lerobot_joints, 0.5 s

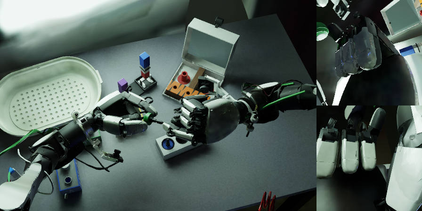R joints -36 -60 60 -55 79 -78, 349 -4 218, 5 74 -67, 37 -63 -68, 23, tips 42 98 68, 45 49 72, 24 75 5, 38 73 -10, 51 70 -25. L joints 46 -79 97 44 -64 -78, 385 40 205, -42 -59 69, 64 -73 -23, 28, tips 35 -95 74, 37 -42 77, 22 -73 12, 37 -72 -1, 51 -71 -14. Camera -18 164 1008, 46 -17 -87, -35 -94 0
{"right_j1.pos": -36.1, "right_j2.pos": -59.5, "right_j3.pos": 60.2, "right_j4.pos": -55.2, "right_j5.pos": 78.9, "right_j6.pos": -78.0, "right_grip.pos": 24, "right_thumb_x.pos": 42.0, "right_thumb_y.pos": 97.5, "right_thumb_z.pos": 67.6, "right_index_x.pos": 45.0, "right_index_y.pos": 48.8, "right_index_z.pos": 72.4, "right_middle_x.pos": 24.1, "right_middle_y.pos": 75.0, "right_middle_z.pos": 4.9, "right_ring_x.pos": 38.1, "right_ring_y.pos": 72.7, "right_ring_z.pos": -9.8, "right_little_x.pos": 50.8, "right_little_y.pos": 69.5, "right_little_z.pos": -25.4, "left_j1.pos": 46.0, "left_j2.pos": -78.7, "left_j3.pos": 97.1, "left_j4.pos": 43.8, "left_j5.pos": -63.6, "left_j6.pos": -78.4, "left_grip.pos": 29, "left_thumb_x.pos": 34.9, "left_thumb_y.pos": -95.0, "left_thumb_z.pos": 74.4, "left_index_x.pos": 37.0, "left_index_y.pos": -41.9, "left_index_z.pos": 77.2, "left_middle_x.pos": 22.0, "left_middle_y.pos": -72.8, "left_middle_z.pos": 12.2, "left_ring_x.pos": 37.0, "left_ring_y.pos": -72.0, "left_ring_z.pos": -0.6, "left_little_x.pos": 51.4, "left_little_y.pos": -70.6, "left_little_z.pos": -13.8}

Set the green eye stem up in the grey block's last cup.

{"right_j1.pos": -34.2, "right_j2.pos": -63.1, "right_j3.pos": 62.9, "right_j4.pos": -55.3, "right_j5.pos": 77.0, "right_j6.pos": -76.5, "right_grip.pos": 30, "right_thumb_x.pos": 42.0, "right_thumb_y.pos": 97.4, "right_thumb_z.pos": 67.5, "right_index_x.pos": 45.0, "right_index_y.pos": 49.1, "right_index_z.pos": 72.3, "right_middle_x.pos": 24.1, "right_middle_y.pos": 75.0, "right_middle_z.pos": 4.9, "right_ring_x.pos": 38.1, "right_ring_y.pos": 72.7, "right_ring_z.pos": -9.8, "right_little_x.pos": 50.8, "right_little_y.pos": 69.5, "right_little_z.pos": -25.4, "left_j1.pos": 46.0, "left_j2.pos": -78.7, "left_j3.pos": 97.1, "left_j4.pos": 43.7, "left_j5.pos": -63.6, "left_j6.pos": -78.5, "left_grip.pos": 9, "left_thumb_x.pos": 34.9, "left_thumb_y.pos": -95.1, "left_thumb_z.pos": 74.4, "left_index_x.pos": 37.0, "left_index_y.pos": -41.9, "left_index_z.pos": 77.3, "left_middle_x.pos": 21.9, "left_middle_y.pos": -72.8, "left_middle_z.pos": 12.2, "left_ring_x.pos": 37.0, "left_ring_y.pos": -72.0, "left_ring_z.pos": -0.6, "left_little_x.pos": 51.4, "left_little_y.pos": -70.6, "left_little_z.pos": -13.8}
